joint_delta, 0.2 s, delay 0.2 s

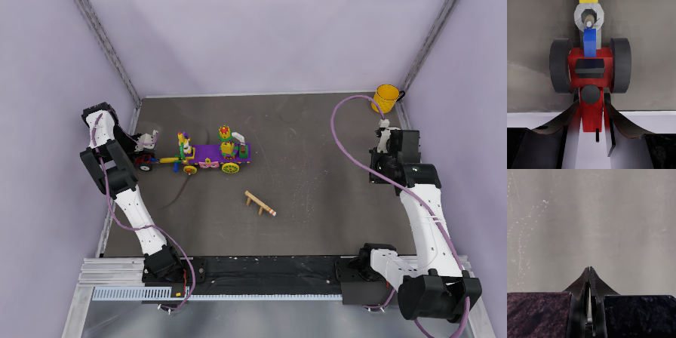R joints -4 58 57 -51 -1 0, 248 -320 180, 60 -3 -80, -5 -100 0, 0. L joints 27 135 120 -82 13 118, 405 505 45, -1 -25 -97, -100 -1 1, 24. Camera -162 12 954, 49 4 -87, 0 -100 -4

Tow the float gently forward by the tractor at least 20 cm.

L504502506496499503513
